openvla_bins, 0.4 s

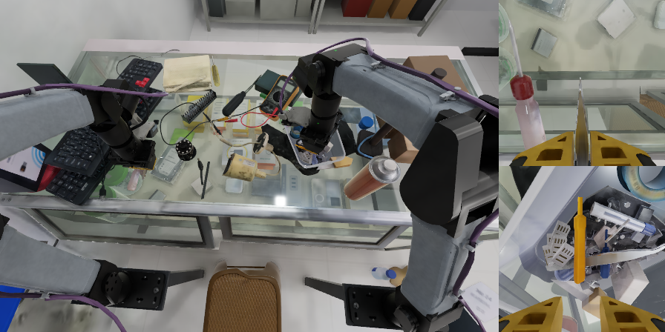R 183 -59 586, 14 48 86, 55 -76 33, 21. L -282 -2 588, 1 46 89, 100 5 -3, 6. Camera 585, -2 -42 -91

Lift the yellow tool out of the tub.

131 134 136 127 128 128 59 129 136 145 128 128 128 6
